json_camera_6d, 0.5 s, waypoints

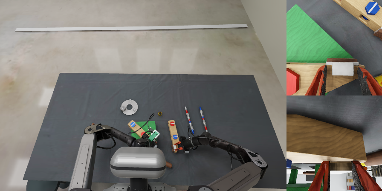R 226 356 1130, -63 45 63, 12 86 -49, 25. L 59 293 1063, 37 10 92, 71 61 -35, 38. Camera 1212, -2 -50 -87
{"right": {"position": [0.226, 0.356, 1.130], "rotation": [0.768, 0.232, 0.596, 0.120, 0.863, -0.491], "gripper": 0.025}, "left": {"position": [0.059, 0.293, 1.063], "rotation": [0.597, -0.788, -0.149, 0.712, 0.606, -0.353], "gripper": 0.038}}

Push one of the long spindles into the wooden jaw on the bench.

{"right": {"position": [0.226, 0.356, 1.130], "rotation": [0.769, 0.226, 0.598, 0.124, 0.865, -0.487], "gripper": 0.038}, "left": {"position": [0.050, 0.289, 1.043], "rotation": [0.591, -0.794, -0.142, 0.721, 0.599, -0.347], "gripper": 0.043}}
